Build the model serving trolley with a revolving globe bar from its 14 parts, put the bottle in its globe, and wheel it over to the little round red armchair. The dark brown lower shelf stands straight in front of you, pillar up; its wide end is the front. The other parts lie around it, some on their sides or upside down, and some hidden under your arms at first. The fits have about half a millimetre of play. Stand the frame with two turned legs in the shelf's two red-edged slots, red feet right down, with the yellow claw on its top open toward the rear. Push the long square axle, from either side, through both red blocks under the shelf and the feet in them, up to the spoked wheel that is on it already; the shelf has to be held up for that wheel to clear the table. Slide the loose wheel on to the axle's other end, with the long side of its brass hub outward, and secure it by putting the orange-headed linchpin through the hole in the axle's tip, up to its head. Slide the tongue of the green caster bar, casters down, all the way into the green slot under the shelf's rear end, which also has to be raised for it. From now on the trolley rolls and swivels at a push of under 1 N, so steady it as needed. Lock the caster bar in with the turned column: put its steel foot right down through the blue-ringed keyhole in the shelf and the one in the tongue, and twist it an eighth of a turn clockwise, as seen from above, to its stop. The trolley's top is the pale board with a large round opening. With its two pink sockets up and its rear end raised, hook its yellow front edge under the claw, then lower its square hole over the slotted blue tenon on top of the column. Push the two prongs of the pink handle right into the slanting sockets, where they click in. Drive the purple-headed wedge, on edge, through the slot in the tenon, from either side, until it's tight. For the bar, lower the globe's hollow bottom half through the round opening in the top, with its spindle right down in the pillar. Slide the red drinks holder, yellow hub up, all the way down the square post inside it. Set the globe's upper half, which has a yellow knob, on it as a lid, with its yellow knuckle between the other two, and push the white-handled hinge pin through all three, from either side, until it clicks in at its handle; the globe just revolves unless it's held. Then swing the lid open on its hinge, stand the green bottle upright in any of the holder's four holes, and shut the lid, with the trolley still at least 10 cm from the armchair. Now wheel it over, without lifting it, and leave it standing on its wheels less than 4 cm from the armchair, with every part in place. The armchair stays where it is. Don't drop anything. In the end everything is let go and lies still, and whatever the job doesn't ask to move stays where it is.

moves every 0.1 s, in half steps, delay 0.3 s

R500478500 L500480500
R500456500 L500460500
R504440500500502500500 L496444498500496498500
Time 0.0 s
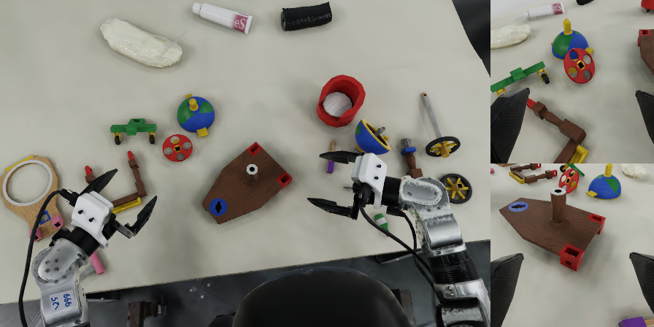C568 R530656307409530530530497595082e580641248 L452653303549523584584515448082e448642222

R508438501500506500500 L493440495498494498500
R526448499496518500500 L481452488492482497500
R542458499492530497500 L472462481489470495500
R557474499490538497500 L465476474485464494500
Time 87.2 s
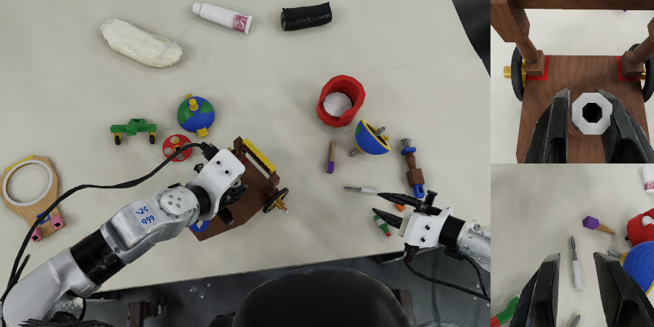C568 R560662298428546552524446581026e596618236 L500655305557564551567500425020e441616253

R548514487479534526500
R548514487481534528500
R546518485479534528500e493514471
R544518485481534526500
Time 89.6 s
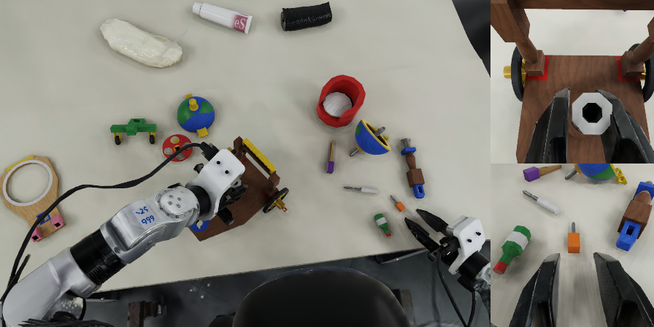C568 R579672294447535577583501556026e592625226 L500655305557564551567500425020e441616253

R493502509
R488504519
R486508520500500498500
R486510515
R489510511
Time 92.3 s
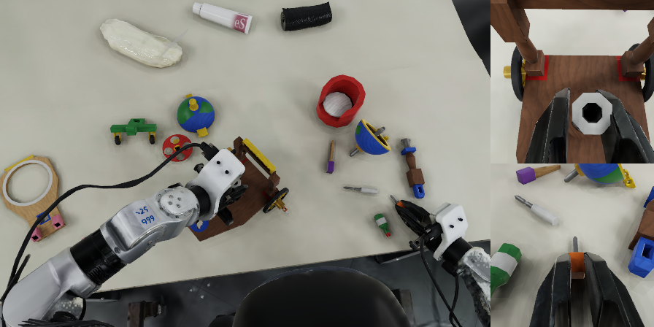C568 R575674301448535577583500556011e591628230 L500655305557564551567500425020e441616253

hold
R496476502500498500491
R490452503500494498491
R465444508501480494491
R442446513503468488491
R433460508502462484491
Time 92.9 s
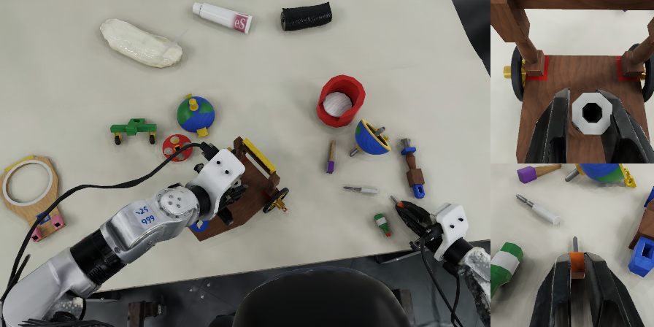C568 R575673300447537576582500557011e592627230 L500655305557564551567500425020e441616253

R431468502502460480491
R434474496502462480491
R435480490503462478491
R439482489503462478491
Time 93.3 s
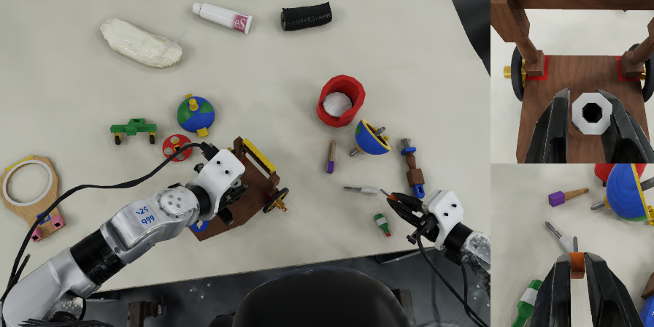C568 R566664302437541566570493571011e595619233 L500655305557564551567500425020e441616253

R441484487505462476491
R448486484507462477491
R450486482509462475491
R454486483511462475491
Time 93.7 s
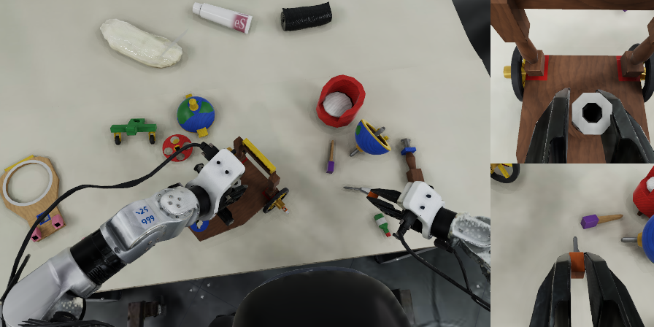C568 R555660301429549551550484585011e596614238 L500655305557564551567500425020e441616253

R456486483511462475491
R460488483513464475491
R464490482513464473491
R466490482515466474491
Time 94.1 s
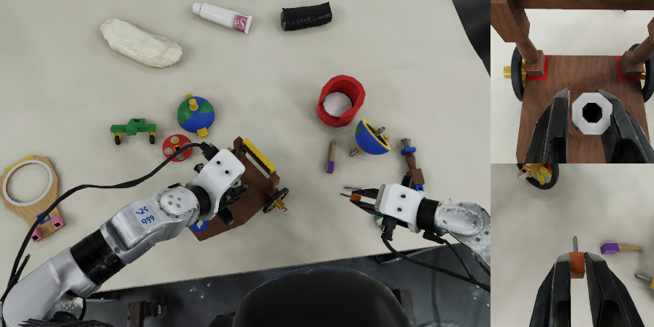C568 R546657299426557537526473593011e596612242 L500655305557564551567500425020e441616253

R468488484517466476491
R472490485519466476491
R474488485521466478491
R473490487521466478491
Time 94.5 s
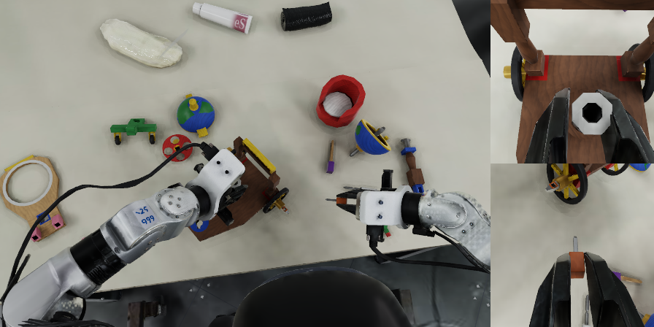C568 R540655296428564527501463593011e596611246 L500655305557564551567500425020e441616253

R471488487522466480491
R473488489522466480491
R475490489522464480491
R477488491524464481491
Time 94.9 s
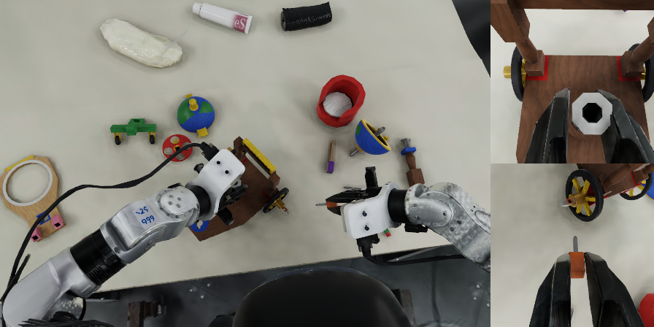C568 R535652294432571520476453585011e595611249 L500655305557564551567500425020e441616253

R479490492524466481491
R479490492526466483491
R477490491526464483491
R479490492526464483491
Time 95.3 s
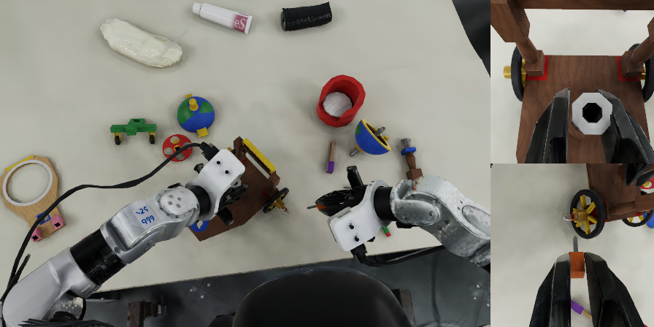C568 R530650293437576517454446571011e593612253 L500655305557564551567500425020e441616253

R481492494524464483491
R483494494524464483491
R482494496524464485491
R484496498524464483491
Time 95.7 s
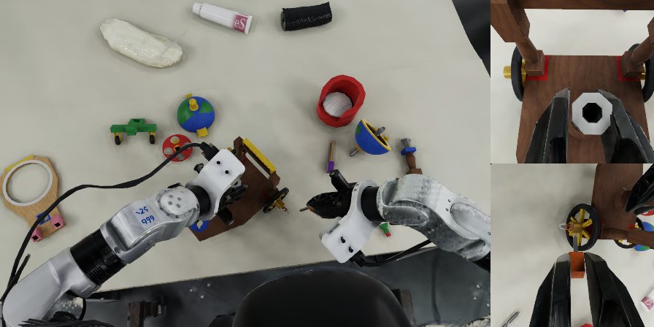C568 R527648292441579516435442550011e591613257 L500655305557564551567500425020e441616253

R484498498524464483491
R486498498524464483491
R488500501524464483491
R490500501524464483491
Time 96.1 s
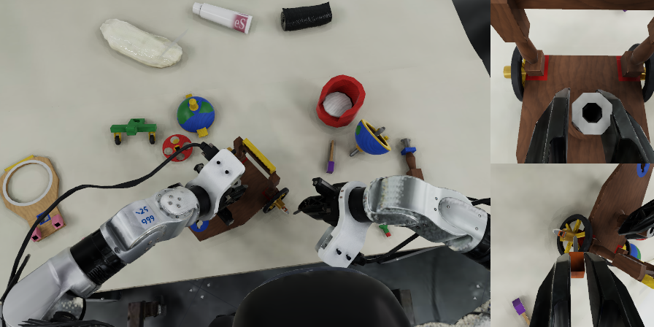C568 R523647291445582515423443529011e589614261 L500655305557564551567500425020e441616253

R490502501522464480491
R492504503522466480491
R491504505523466478491
R495506505523466478491
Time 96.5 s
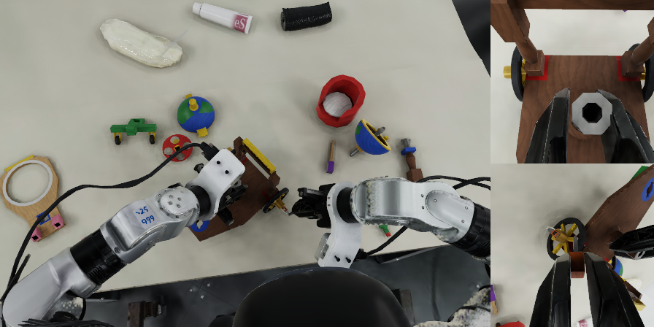C568 R521647290451586515413450499011e586615266 L500655305557564551567500425020e441616253

R495506505523464478491
R497508508521466478491
R497506510521466476491
R499508510521466476491
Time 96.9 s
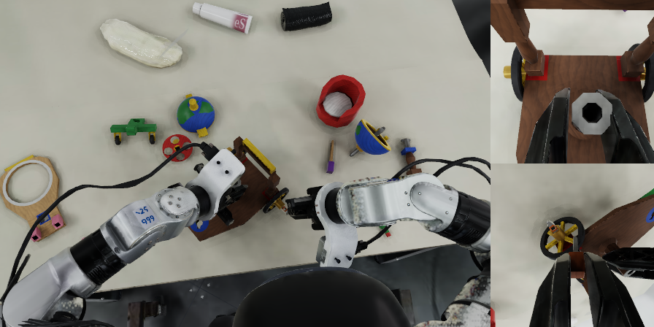C568 R519647291457589517411461477011e582615270 L500655305557564551567500425020e441616253

R501510512521466474491
R503512512519466474491e475474521
R502512514519466474491e475472521
R505518511512476479491
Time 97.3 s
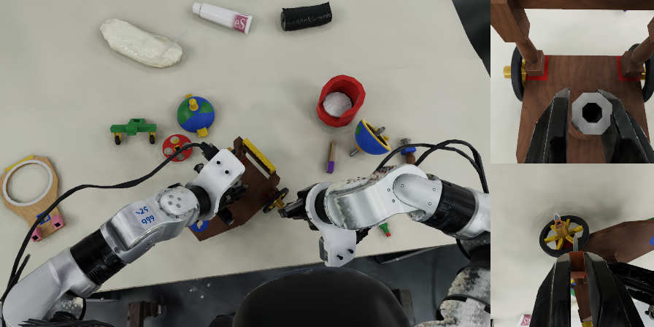C568 R518649292466592520415479452011e577613275 L500655305557564551567500425020e441616253

R503520506508486487491
R499516506507492493491
R497514506507492495491
R497514506505492495491
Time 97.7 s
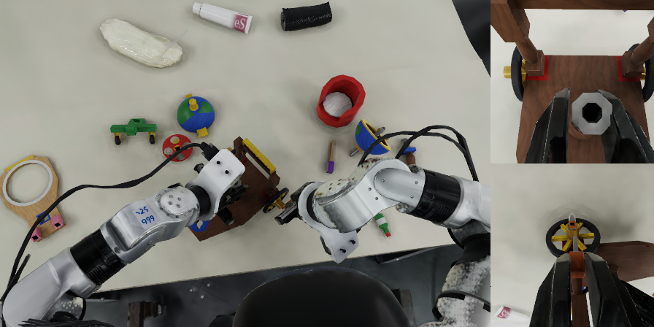C568 R519652294475594524423496437011e574611278 L500655305557564551567500425020e441616253

R499510506504492496491
R500504504502494498491
Re498488502
R498496504
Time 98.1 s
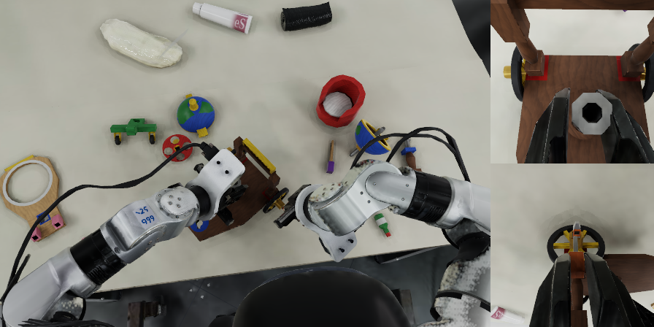C568 R519655294478594525425500433011e573612278 L500655305557564551567500425020e441616253

R498496504
R498496504
R498496504
R498496504
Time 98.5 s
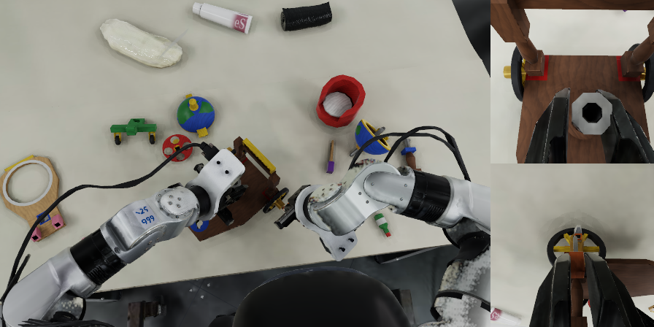C568 R519656294478594525427501432011e572611278 L500655305557564551567500425020e441616253

hold
hold
hold
hold
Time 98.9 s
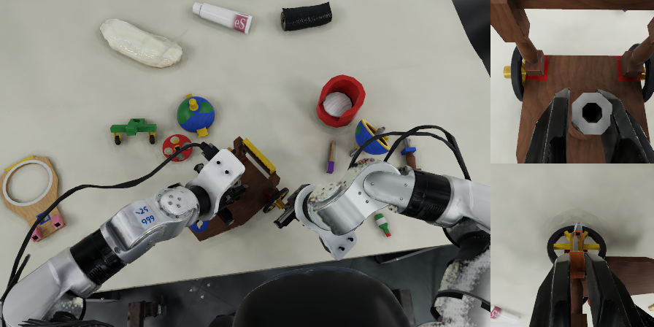C568 R519655295477594525427501432011e572611279 L500655305557564551567500425020e441616253

R494500501500502502491
R489502505500504502491
R490502503
R496504502
hold
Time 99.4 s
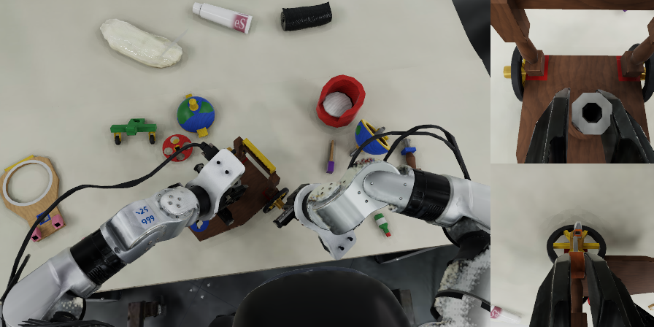C568 R518655295477594525426500432011e572611279 L500655305557564551567500425020e441616253

R500506502
R500508500
R500506498
R500504498
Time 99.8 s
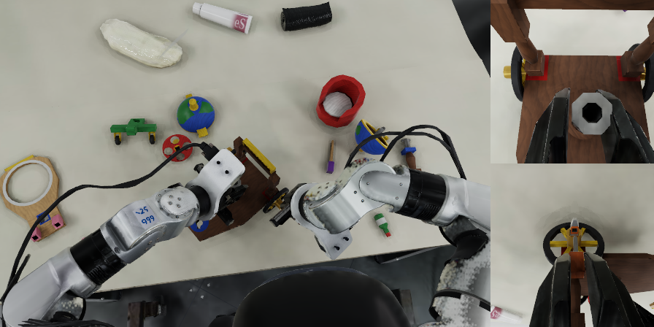C568 R517656295477594526426500433011e571611279 L500655305557564551567500425020e441616253

R500504498
R500504498
R500502496
hold
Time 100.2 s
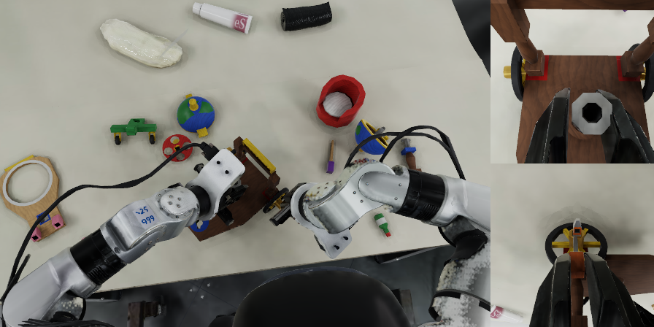C568 R518656296477594526425501433011e571612279 L500655305557564551567500425020e441616253

hold
R498502498
R498502496
R498502496
hold
R500502498
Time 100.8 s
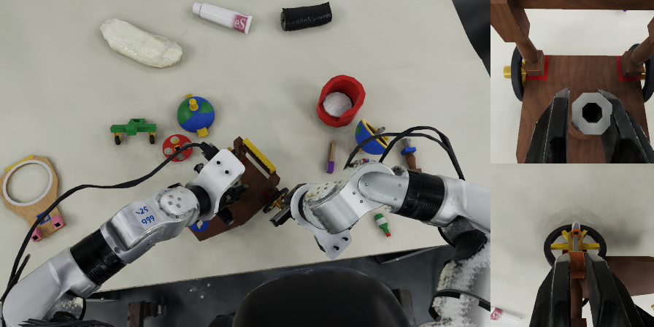C568 R517657295477594526425500433011e571612279 L500655305557564551567500425020e441616253

R500504500
hold
hold
hold
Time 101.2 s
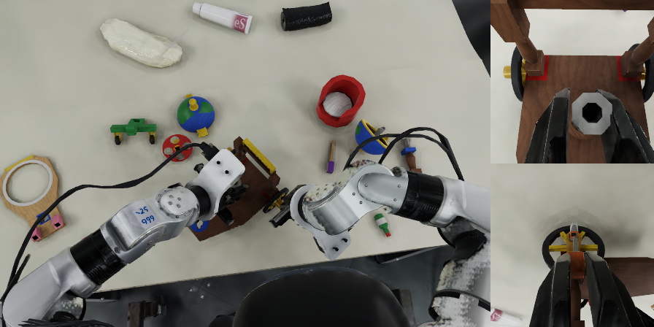C568 R517657295477594525425500434011e571612279 L500655305557564551567500425020e441616253

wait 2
R500504500
R500506500
R500506500
R500508500
R500510500
